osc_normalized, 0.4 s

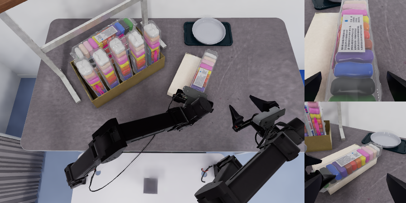R 231 -349 220, 89 37 -28, 39 -92 0, 87. L 321 -214 100, 74 -37 -56, -45 -90 -1, 81. Camera 10 -20 868, 35 0 -94, -4 -100 -1

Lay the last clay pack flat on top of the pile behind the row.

[0.000, 0.000, 0.000, 0.000, 0.000, 0.000, -0.99, 0.103, -0.048, -0.172, 0.004, -0.020, -0.011, 0.05]
